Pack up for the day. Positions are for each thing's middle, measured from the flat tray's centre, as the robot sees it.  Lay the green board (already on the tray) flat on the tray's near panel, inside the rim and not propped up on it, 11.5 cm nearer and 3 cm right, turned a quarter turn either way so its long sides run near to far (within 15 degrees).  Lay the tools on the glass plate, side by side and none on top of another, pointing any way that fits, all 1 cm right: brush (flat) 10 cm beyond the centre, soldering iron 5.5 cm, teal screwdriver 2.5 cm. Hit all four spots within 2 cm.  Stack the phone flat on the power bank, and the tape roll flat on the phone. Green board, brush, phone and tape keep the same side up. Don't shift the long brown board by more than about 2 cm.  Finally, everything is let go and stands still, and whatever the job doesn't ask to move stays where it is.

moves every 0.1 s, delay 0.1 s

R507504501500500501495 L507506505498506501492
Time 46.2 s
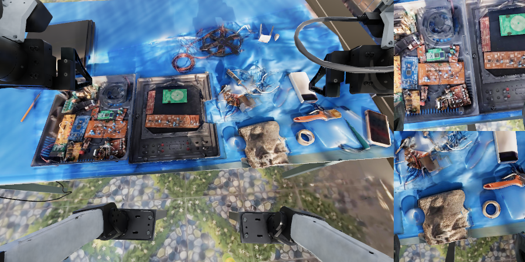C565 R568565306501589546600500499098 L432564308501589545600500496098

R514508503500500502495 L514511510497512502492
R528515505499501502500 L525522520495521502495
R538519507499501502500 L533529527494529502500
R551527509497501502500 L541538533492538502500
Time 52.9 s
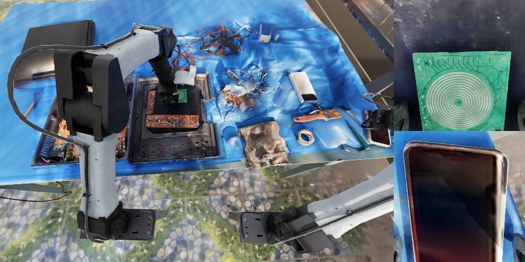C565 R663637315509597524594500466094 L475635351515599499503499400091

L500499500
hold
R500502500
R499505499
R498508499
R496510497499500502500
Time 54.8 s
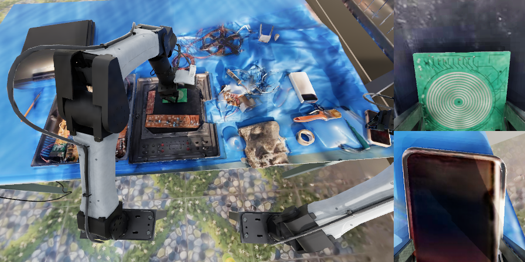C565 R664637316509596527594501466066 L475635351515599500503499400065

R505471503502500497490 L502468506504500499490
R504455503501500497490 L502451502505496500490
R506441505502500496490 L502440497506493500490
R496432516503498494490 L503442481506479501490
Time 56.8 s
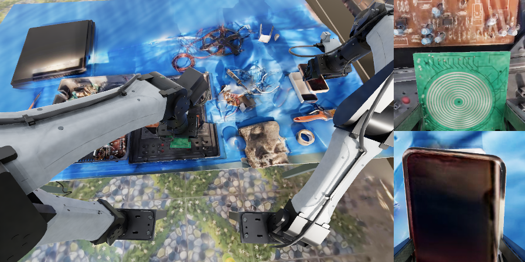C565 R608622362499596527600499506066 L485625304502599514600498498065

R495514500501501502490 L492517495502492501490
R495506500 L492511495501495502490
R496497501 L492507495501497503490
R497492503 L492505496501498503490
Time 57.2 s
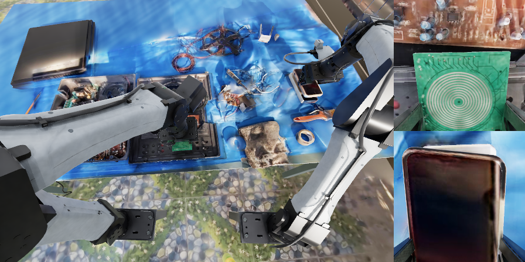C565 R607628362498597526600500506066 L485628304503599515600496506065

R497491503 L492505496501498503490
R497491503 L493505496501498503490
R497491503 L493505496501498503490
R497491503 L493505496501498503490
R497491503 L493505496501499503490
R497492502 L493505496501499503490
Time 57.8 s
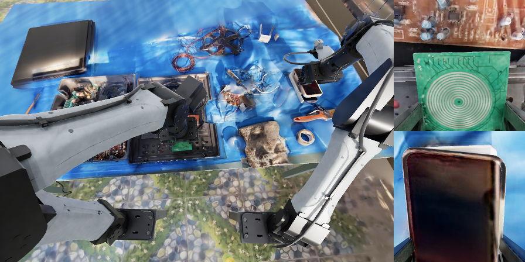C565 R607628362498597526600500506066 L485629304503599515600496506065

R498491502 L492505496501499503490
R498490502 L492505496501499503490
R499490502 L492505496501499503490
R499490502 L493504496501499503490
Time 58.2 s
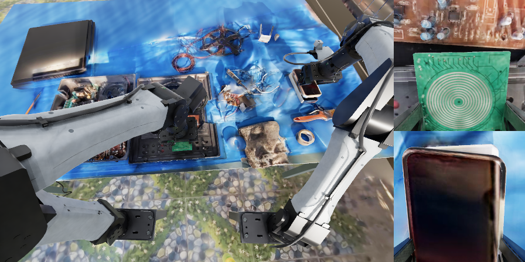C565 R607629362497597526600501505066 L485629304503599515600496506065

R499490502 L493504496501499503490
R499490502 L494502498501499503490
R499490502 L494501498501499503490
R499490502 L494502498501499503490
R499490502 L494501498501499503490
R499490502 L494501498501499503490
R499490502 L494501499501499503490
R499490502 L494501499501499503490
R499491502 L494501498501499503490
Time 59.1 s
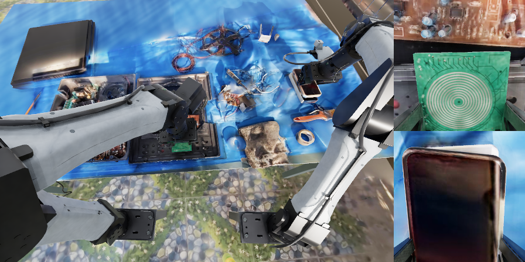C565 R607628362497596526600501505066 L485629303503599514600496506065

R499492501 L494501498501499503490
R500496501 L494501498501499503490
L494501499501499503490
L494501498501499503490
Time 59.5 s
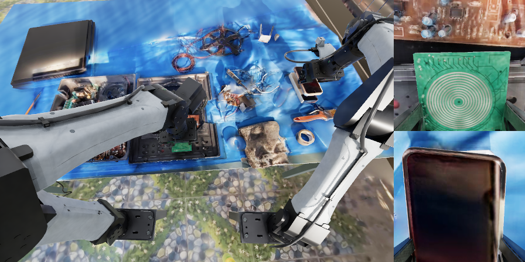C565 R606626362498596528600501505066 L485629303503599515600496506065

L495501498501499502490
L495502498
R500503499 L495504498501499503490
R500506498499500500490 L494506498501499503490
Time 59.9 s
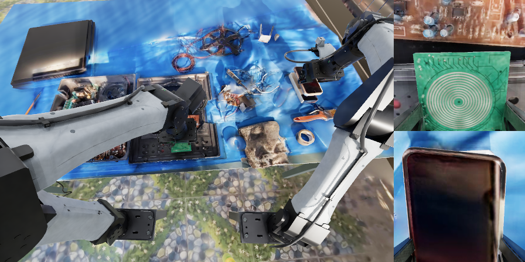C565 R606626362498596528600501505066 L484630303502599514600497506065

R500509497 L494508498501499503490
R501509497 L495509498501499503490
R501510496 L495510498501499504490
R501510496498500500490 L494511497501499504490
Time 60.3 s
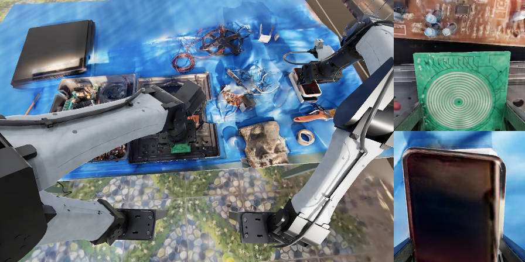C565 R606628362498596528600501505066 L484631303501599515600498507065

R501511495 L493512497500498504490
R502509496 L493511497500498504490
R502512495 L495511498500499503490
R502511496 L495512498501499503490
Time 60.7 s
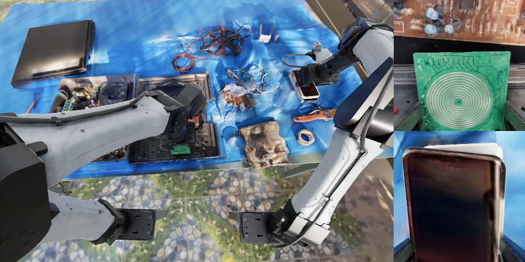C565 R606631362498596527600501505066 L483634302500599515600499507065

R502510496 L495511498
R502510497 L495513496500499503490
R500500500500500500490 L500500500500500500490
L500500500
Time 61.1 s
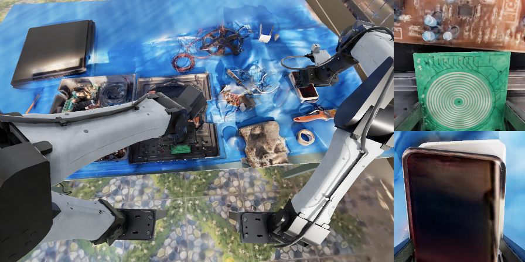C565 R606632362498596527600501505066 L483634303500598518600499508065

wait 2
R500503500
R500506499
R499509498
R499511497
R499514496
R500500500500500500490
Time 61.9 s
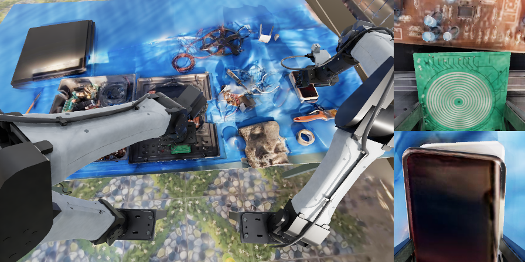C565 R606632362498596529600500505066 L483634303499598518600499508065

hold
hold
hold
R500500501500500500526 L500500500501500500518
R501500501501500500526 L500500500501500500518
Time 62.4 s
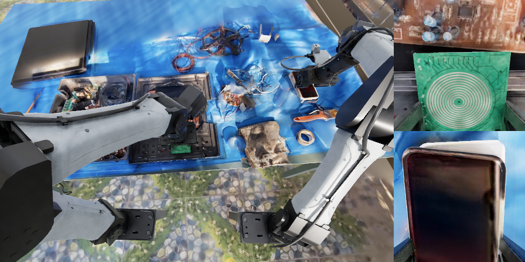C565 R606632362498596529600500505068 L483634303499598517600499508065

R502491504502500499522 L502493503502500499515
R503484507503500498500 L504486507503500498500
R504474507504500498500 L505477507504500497500
R503469504504500498500 L505470508506500497500
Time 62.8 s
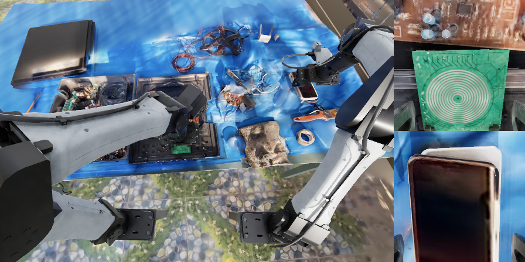C565 R606629363498595530600500505091 L484633303500599516600499507081

R501458494503500498500 L502456505506500497500
R499447486503500498500 L500443504506500497500
R496452465502501497500 L488430507509500498500
R494462448502501497500 L477424509511500499500
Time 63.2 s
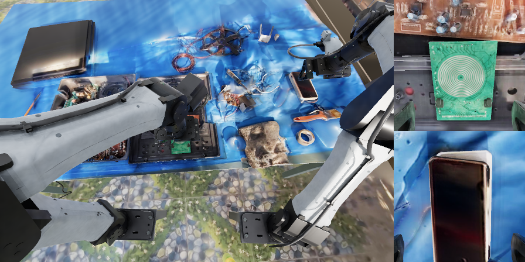C565 R605616359499595532600499505091 L483622302499599515600500507081

R490485429 L461427510513502501500
R490506423496500499500 L449432513515503502500
R490521422494500500486 L445439510514505501518
R488525424493499501486 L447444508513507500518
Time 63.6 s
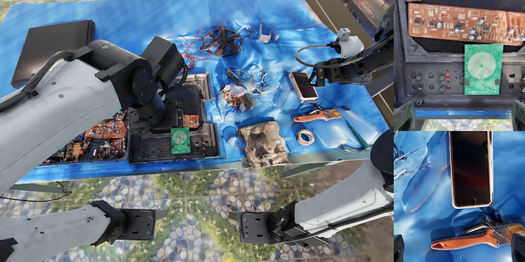C565 R599605339502593536600497504088 L471601303500598522600499508086

R488526432494499501493 L448445507512509500508
R489527438494499502500 L450446506512510500500
R491537450494498502500 L454448505512511500500
R493546459494498503500 L458450504513511501500
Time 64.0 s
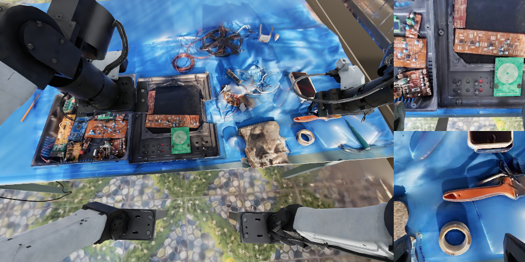C565 R594609317501594533600497503079 L452585306500595530600498507098

R496551471493498503500 L464455503512511501500
R497551478492499503500 L468459502511510501500
R499542485493499502500 L473464501510509502500
R500537486493499501500 L477470501508508502500
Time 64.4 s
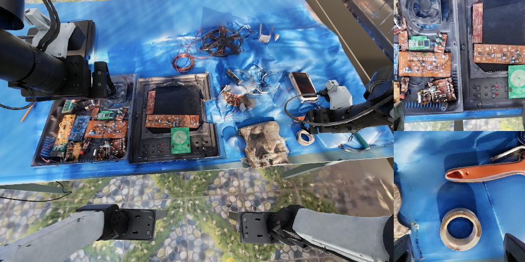C565 R593619311501595532600498504079 L439572307502592539600497502098

R500531487493499501500 L483478501506507503500
R500527487492500502500 L486484501505505503500
R500524487492500502500 L492489500504504502500
R501524488492500502500 L496492500503502502500
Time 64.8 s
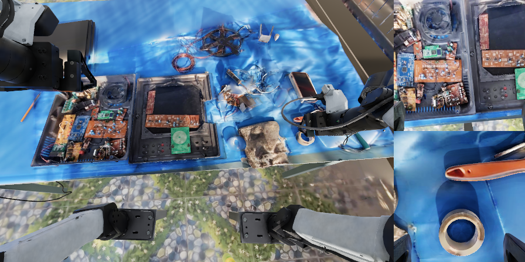C565 R593622310501595532600498504079 L433566308502590543600499498098

R501523488492500502500 L499494500502502501500
R501523488493500502500 L499495499
R501522488493500501500 L499495499
R501522488493500501500 L499495499
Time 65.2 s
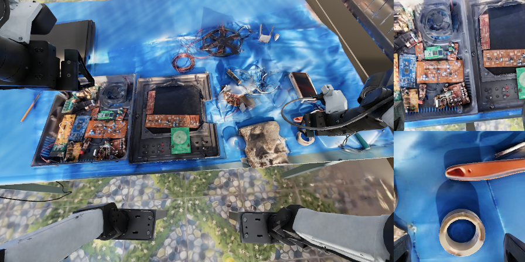C565 R593622310501595532600498504079 L432566308502590543600500497098

R501522488493500501500 L499495499
R501522488493500502500 L499495499
R501522488493500502500 L499495499
R501518489493500501500 L499495499
R502515491495500500500 L499495499
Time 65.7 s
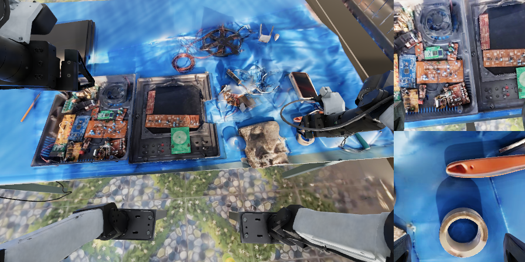C565 R592624310500595530600499505079 L432566308502590543600500496098

R502515491495500500500 L499495499
R502514491495500501500 L499495499
R502514491495500501500 L500496499
R502514492495500501500 L500496499
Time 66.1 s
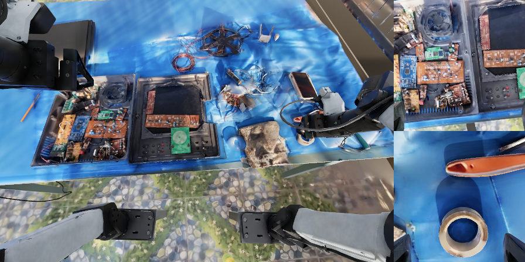C565 R592624310500595530600499505079 L432565308502590544600500496098

R501514492495500501500 L500497499
R502513492495500501500 L500497499
R502513492495500501500 L500497499
R502513492495500501500 L500497499
R502513492495500501500 L500497499
R502513492495500501500 L500497499
R501511493496500500500 L500497499
R500507494 L500497499
R500504496 L500497499
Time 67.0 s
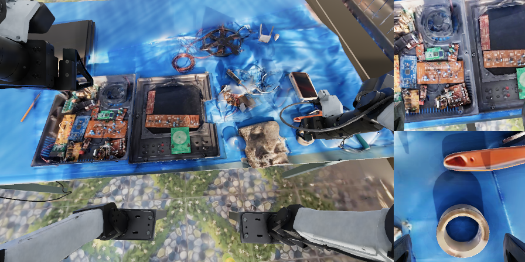C565 R593627308499596527600499505079 L432565308502590544600500496098

R500503498
R500503498
R500503498
R502504498
R505506499
R506507499
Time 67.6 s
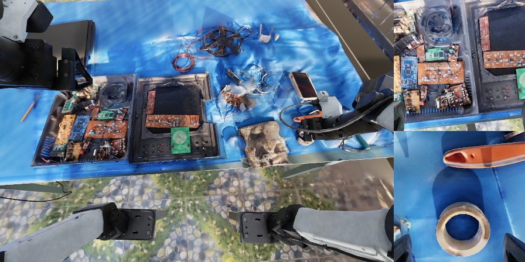C565 R593627308500596527600499505079 L432564308502589545600500496098

R504509498499500501500
R502509498
R501510498
R500509498
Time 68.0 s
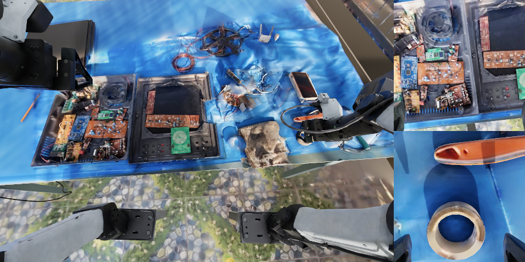C565 R595630307500597526600499504078 L432564308502589545600500496098

R499509498
R498510498499499501500
R498511497
R498509498
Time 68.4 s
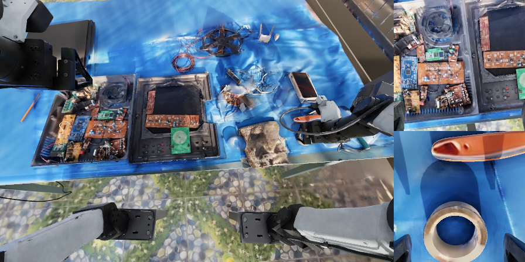C565 R595632307499597525600499505078 L432564308502589545600500496098

R498508499
R499509499
R499509499
R498510499
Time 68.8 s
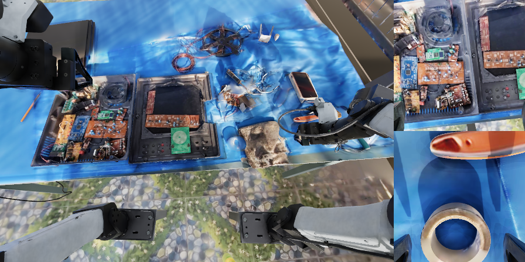C565 R595634307499597525600500505078 L432564308502589545600500496098

R499510499
R499509499
R498510499
R499510499
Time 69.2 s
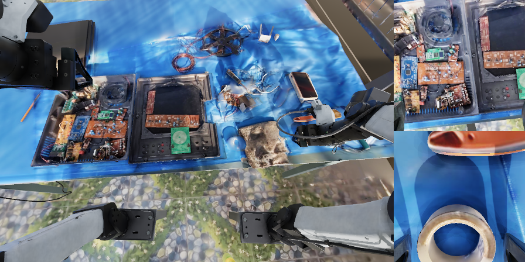C565 R595637306499597525600500505078 L432564308502589545600500496098

R499510499
R500500500500500500500
R500500500
hold
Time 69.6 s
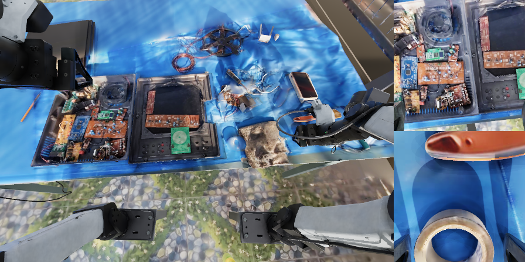C565 R595637307499596526600499505078 L432564308502589545600500496098

hold
R502495502501500499494
R503491505502500499494
R504491505502500499460
R504491506502500498460
R505490507503500498460
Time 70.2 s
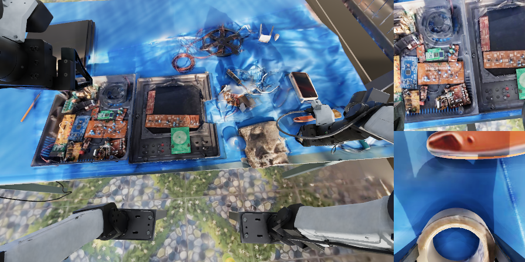C565 R595637307499597526600500505054 L432564308502589545600500496098

R505491507503500498460
R505491506503500498460
R506478508504500497490
R506466509505500496490
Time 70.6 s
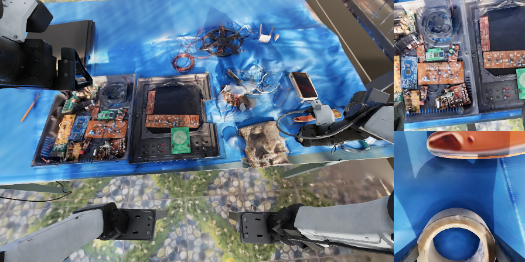C565 R594637307499597526600500505054 L432564308502589545600500496098

R507451510505500496490
R508441512505500496490
R510437528505499496490
R512438543504499496490
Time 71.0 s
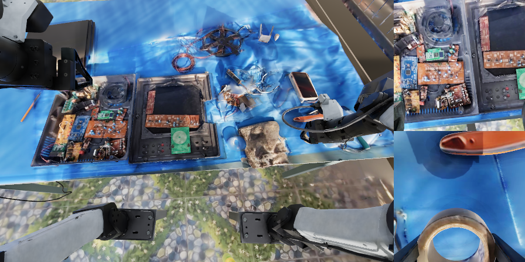C565 R594626306497597522600502505054 L432564308502589545600500496098

R517454565504498495490
R517476577503497496490
R515492580501498498490
R513495578501499499490
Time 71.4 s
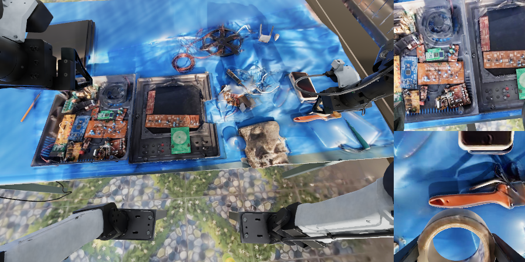C565 R600614326500597524600498510054 L432564308502589545600500496098

R512494575503499498490
R511494571504499498490
R508499561503499499490
R507506554503499499490
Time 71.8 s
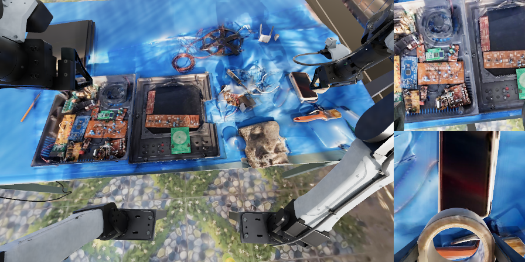C565 R605615349499597523599498513054 L432564308502589545600500496098

R503513539503500499490
R500518528503500500490
R496515516503500501490
R496510515505500501490
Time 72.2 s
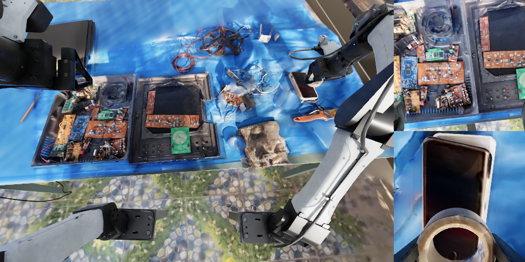C565 R607622359498597522599498514054 L432564308502589545600500496098

R494504510504500502490
R491503504501500503490
R492500504
R492500504
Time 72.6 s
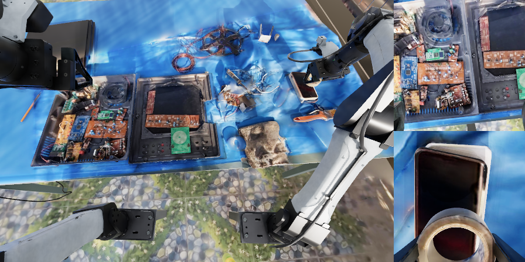C565 R608623361499597525599497514054 L432564308502589545600500496098

R492500504
R492500504
R492500504
R492500504
R492500504
R493500504
R493501503
R493500503
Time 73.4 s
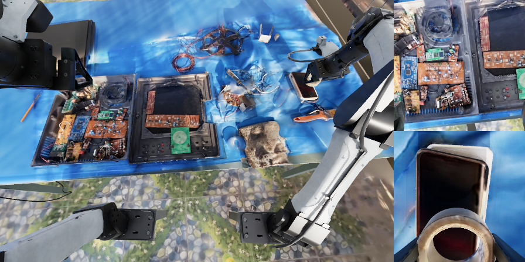C565 R608623361498597525599498514054 L432564308502589545600500496098

R494500503
R494499504
R494499504
R494499504
R494499504
R494499504
R494499504
R495499504
